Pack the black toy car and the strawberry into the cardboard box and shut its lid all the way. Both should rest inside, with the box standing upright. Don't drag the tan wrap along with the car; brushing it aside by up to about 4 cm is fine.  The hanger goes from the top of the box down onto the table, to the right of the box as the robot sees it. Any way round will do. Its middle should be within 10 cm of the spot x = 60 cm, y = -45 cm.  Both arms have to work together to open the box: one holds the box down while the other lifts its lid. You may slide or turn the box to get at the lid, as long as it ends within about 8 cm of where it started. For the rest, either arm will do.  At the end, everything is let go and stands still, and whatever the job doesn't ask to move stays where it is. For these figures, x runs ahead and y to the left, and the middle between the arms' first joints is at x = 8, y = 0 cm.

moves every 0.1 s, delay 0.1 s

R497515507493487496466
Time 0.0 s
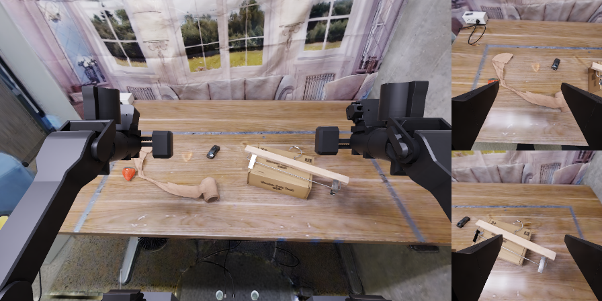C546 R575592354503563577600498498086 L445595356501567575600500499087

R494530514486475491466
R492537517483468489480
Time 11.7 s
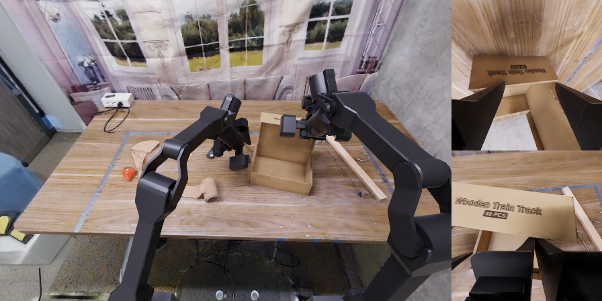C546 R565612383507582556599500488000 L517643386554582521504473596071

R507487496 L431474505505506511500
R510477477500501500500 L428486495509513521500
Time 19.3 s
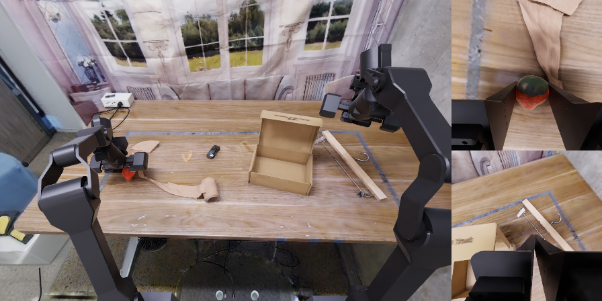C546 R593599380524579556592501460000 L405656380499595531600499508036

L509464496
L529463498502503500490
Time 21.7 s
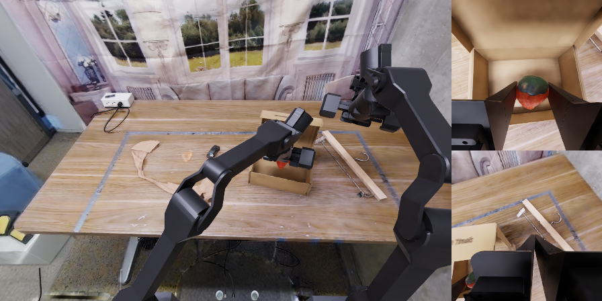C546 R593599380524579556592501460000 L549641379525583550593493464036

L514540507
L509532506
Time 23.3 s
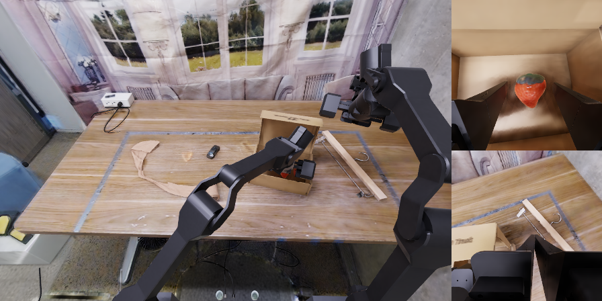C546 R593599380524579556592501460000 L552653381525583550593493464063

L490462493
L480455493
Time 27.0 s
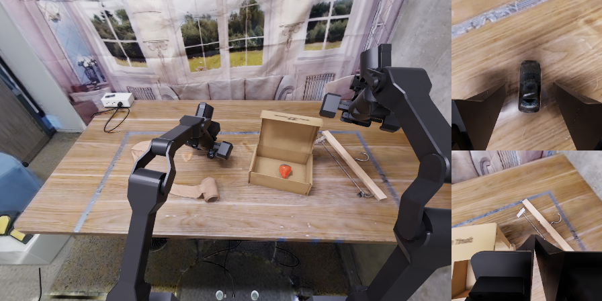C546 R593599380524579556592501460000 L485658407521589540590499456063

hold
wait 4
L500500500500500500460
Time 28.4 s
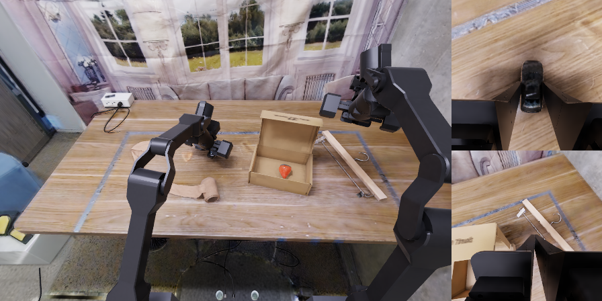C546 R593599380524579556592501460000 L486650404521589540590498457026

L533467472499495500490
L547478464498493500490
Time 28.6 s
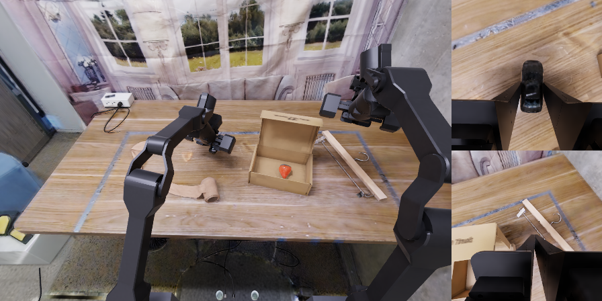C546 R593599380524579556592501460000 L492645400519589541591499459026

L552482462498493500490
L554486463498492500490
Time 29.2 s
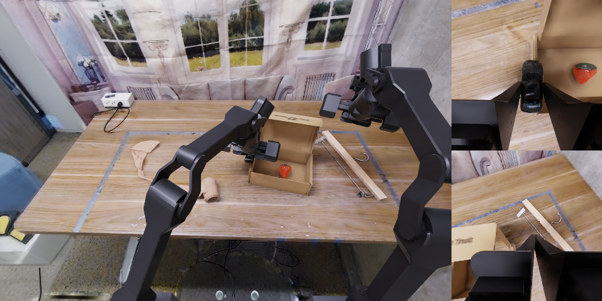C546 R593599380524579556592501460000 L524637380513591539596499472026

L534525494500497499490
L522535504
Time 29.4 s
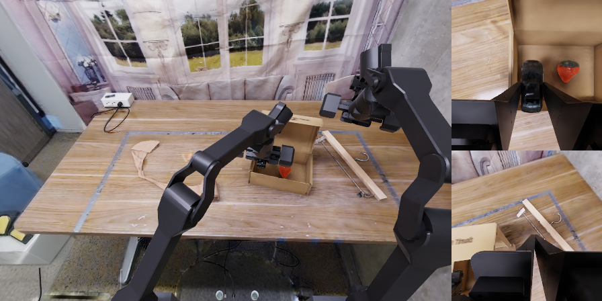C546 R593599380524579556592501460000 L532644378512591540597499474026

L517538507
L511530507
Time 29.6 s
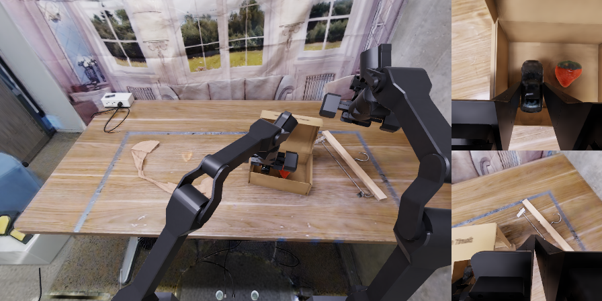C546 R593599380524579556592501460000 L535651380512591539597499474026

L507521506
L504509503
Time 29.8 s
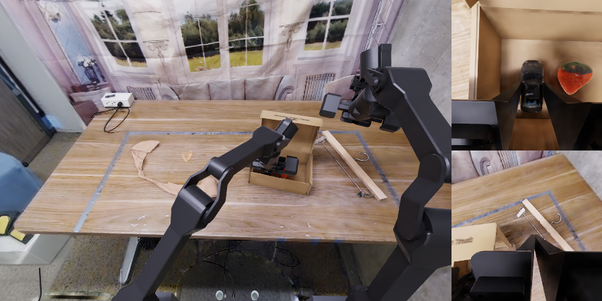C546 R593599380524579556592501460000 L536655381512591540597499474026

L501503501
hold
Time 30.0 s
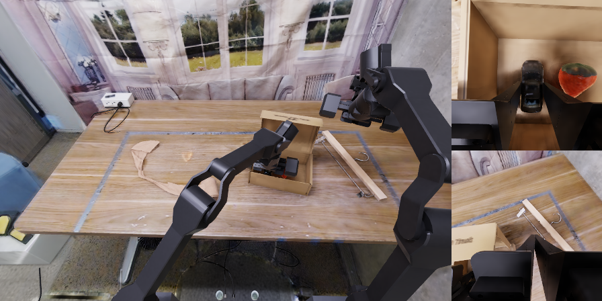C546 R593599380524579556592501460000 L536655381512591540597499474026

hold
hold
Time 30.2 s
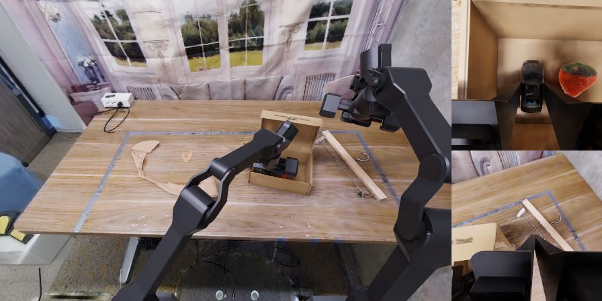C546 R593599380524579556592501460000 L536655381512591540597499474026

hold
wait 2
R500499500500500499540 L501499500500500500520
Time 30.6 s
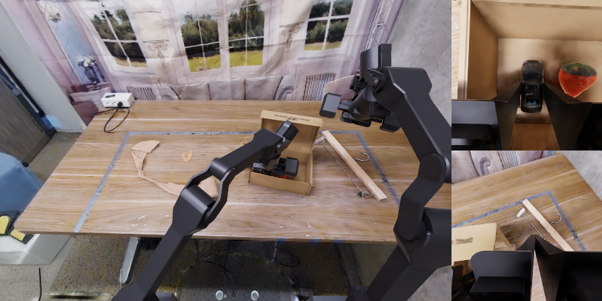C546 R593599380524579556592500460004 L536655381512591540597499474027

R501500500500500499540 L501499500500500500520
R500501500500500500540 L500499500500500500517
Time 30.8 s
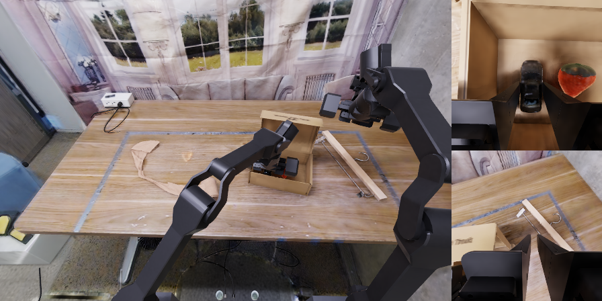C546 R593599380524579556592500460039 L536655381512591540597499474047

R499501500500500500540
R487504518501497500522 L492482496
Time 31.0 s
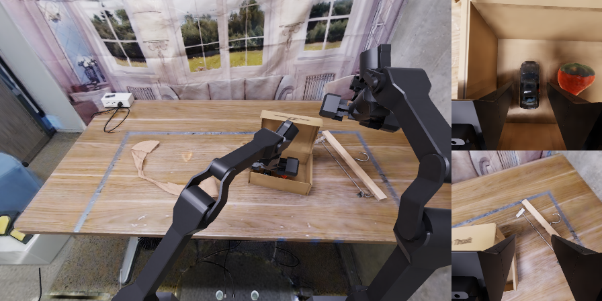C546 R592600381524579556592500461066 L536654380512591539597499474046

R474508537503494499510 L486461491
R467512546504492499500 L470456493500502500500
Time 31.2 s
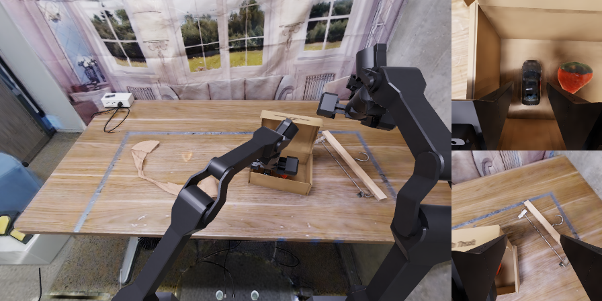C546 R588601387522578558593500464070 L534648379512591540597499475046

R468513546504492499500 L459462497501505500500
R469513542503494499500 L444477505502509500500
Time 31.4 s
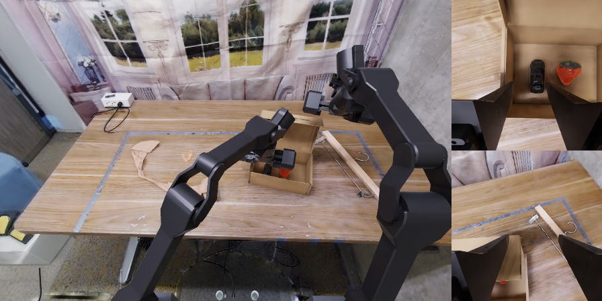C546 R581604396519577561595501469068 L526640378513591540596498472046

R469514538503495499500 L435486510503512500500
R470518527502497499500 L430484511504516500500
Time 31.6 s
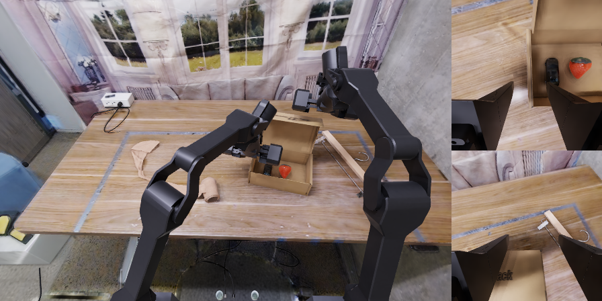C546 R575607404517576563596500473068 L513636380517590540593498464046

R472522519 L432478508505519499500
R482512496499500500500 L438474506505517499500
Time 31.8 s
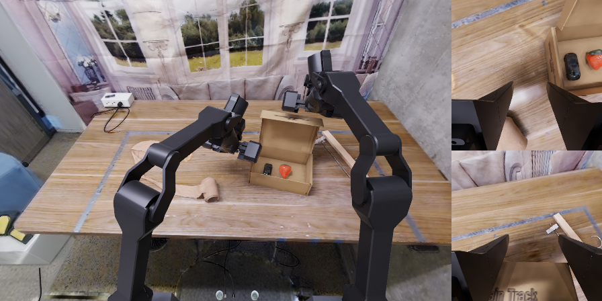C546 R568612407517575564597500474069 L496630383525588540586498450046

R488500475498500501500 L441476506504513499500
R489498460496500501500 L466486503502507500500
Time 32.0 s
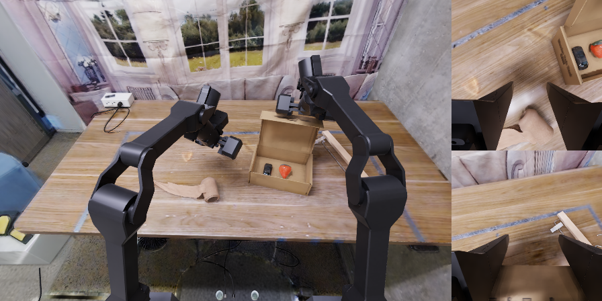C546 R567612403517576563597500474069 L488626383528587541583499444046

R488503454495500501500 L490496500
R487511452494500501500 L503500499
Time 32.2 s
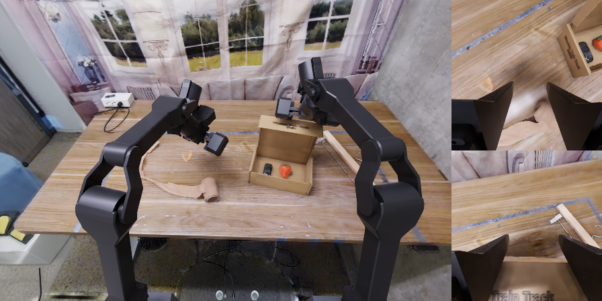C546 R564612394516578560597500474069 L485625384530587540581499442046

R487516453494500502500
R488523456495500502500
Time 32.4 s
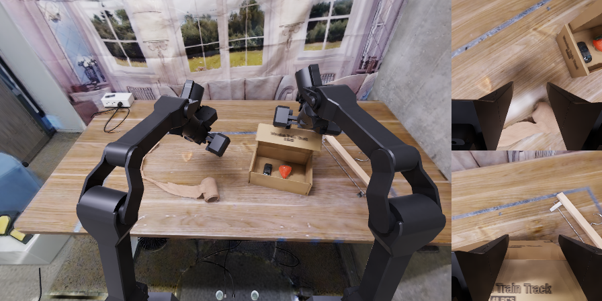C546 R561616382515581556597500474069 L485625383530587540581499442046

R489528459495500501500
R490532466495500501500
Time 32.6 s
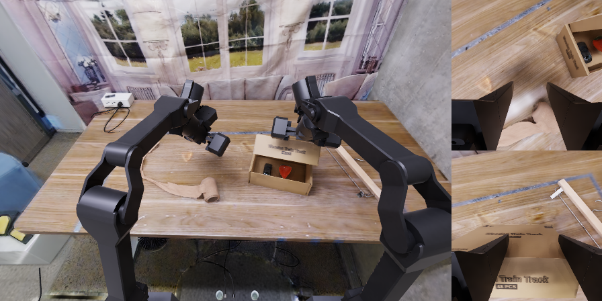C546 R558622374514583553597500474069 L485625383530587540581499442046

R491535471495500501500
R494536478495501502500
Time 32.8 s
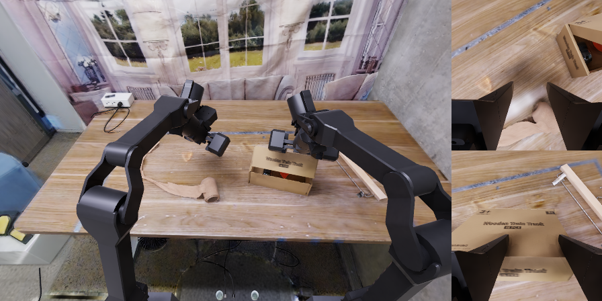C546 R557627369514585551597500474069 L485625384530587540581499442046

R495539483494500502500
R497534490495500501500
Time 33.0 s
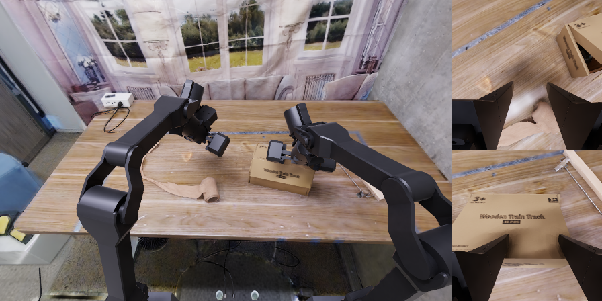C546 R556636365513587547596500474069 L485625384530587540581499442046

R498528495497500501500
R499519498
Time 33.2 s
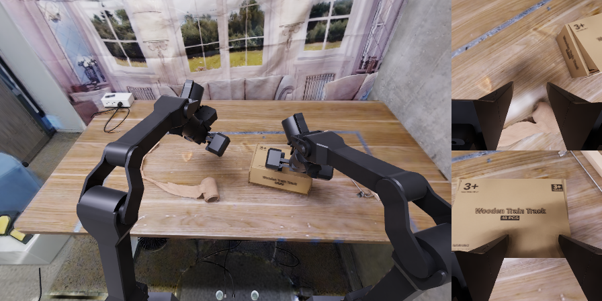C546 R556641364512588545596500474069 L485625384530587540581499442046

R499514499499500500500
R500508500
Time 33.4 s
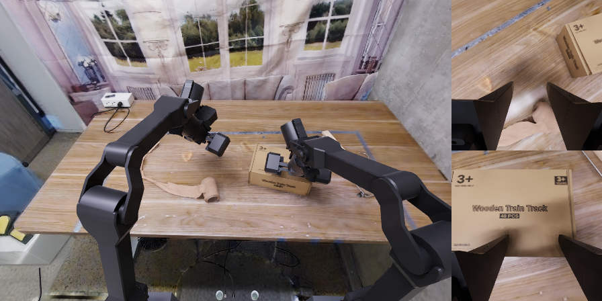C546 R556643364512588545597500474069 L485625384530587540581499442046

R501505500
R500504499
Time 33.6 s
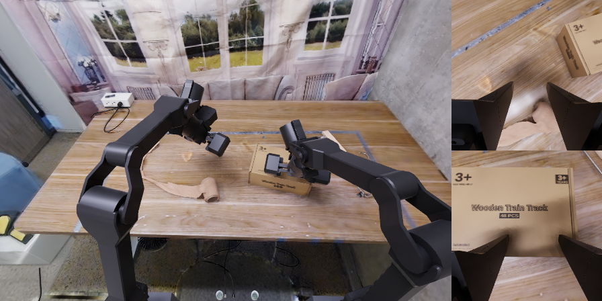C546 R556643364513588545597500474069 L485625384530587540581499442046

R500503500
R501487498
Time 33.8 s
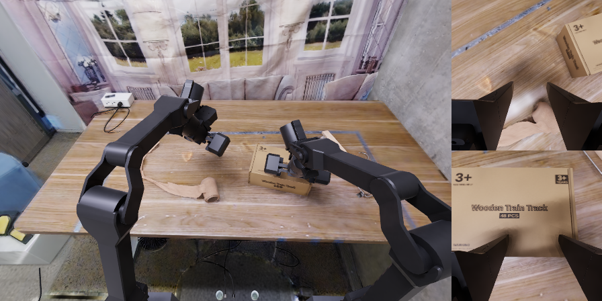C546 R556642364513588545597500474069 L485625384530587540581499442046

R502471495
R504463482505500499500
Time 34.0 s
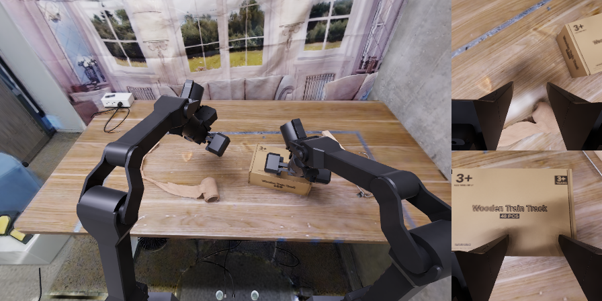C546 R556638363512589544597500474069 L485625383530587540581499442046

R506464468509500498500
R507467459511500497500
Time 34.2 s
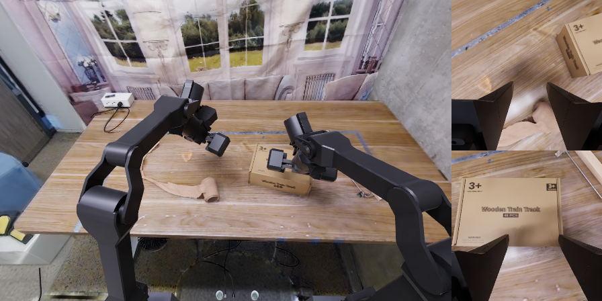C546 R557629355514585552597500474069 L485625383530587540581499442046

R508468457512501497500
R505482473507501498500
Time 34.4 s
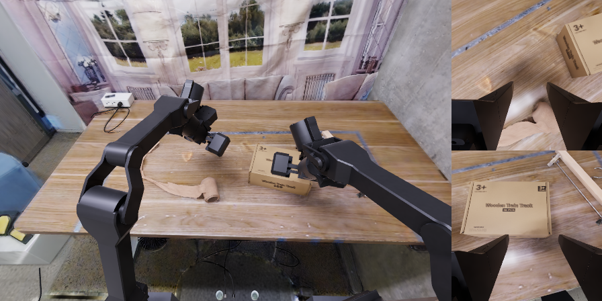C546 R558624349515581557597500474069 L485625383530587540581499442046

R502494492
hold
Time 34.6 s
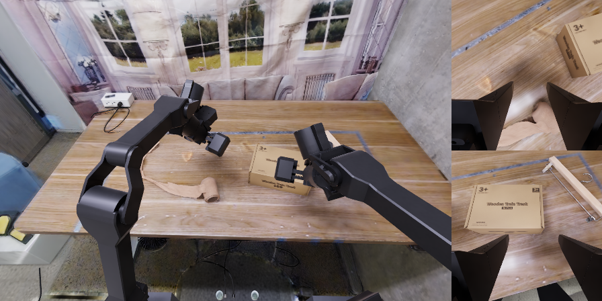C546 R559622347516580558596500473069 L485625383530587540581499442046

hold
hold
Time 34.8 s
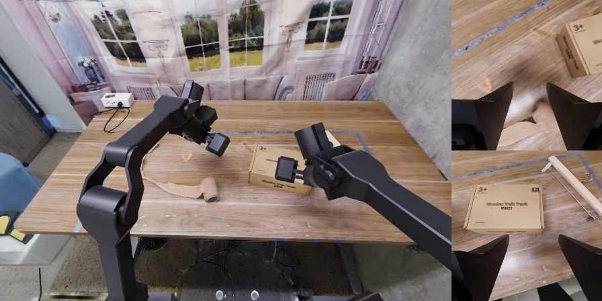C546 R559622347516580558596500473069 L485625383530587540581499442046

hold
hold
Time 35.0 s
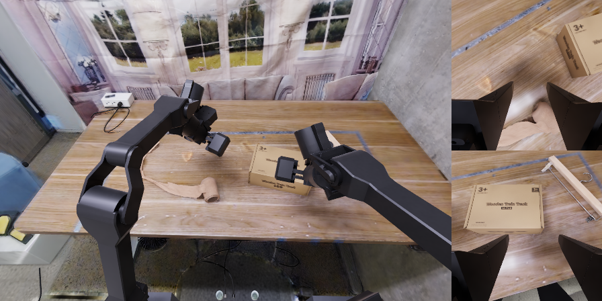C546 R559622347516580558596500473069 L485625383530587540581499442046

hold
hold
